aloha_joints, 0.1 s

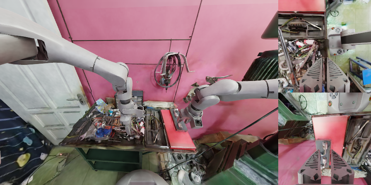R joints 88 -74 -157 -129 -39 23 56, 460 -309 138, 33 -8 -94, 10 99 -5, 45. L joints -73 33 125 -125 -76 57 -30, 363 91 161, -7 -3 -100, -99 8 7, 16. Base. Camera 46 24 649, 86 1 -50, 1 -100 0
[-1.272, 0.575, 2.188, -2.174, -1.327, 0.998, -0.517, 0.13, 1.532, -1.294, -2.745, -2.250, -0.687, 0.399, 0.973, 0.37, 0.000, 0.000, 0.000]

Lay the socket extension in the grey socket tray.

[-1.269, 0.504, 2.202, -2.131, -1.230, 0.879, -0.555, 0.00, 1.532, -1.294, -2.745, -2.250, -0.687, 0.399, 0.973, 0.38, 0.000, 0.000, 0.000]
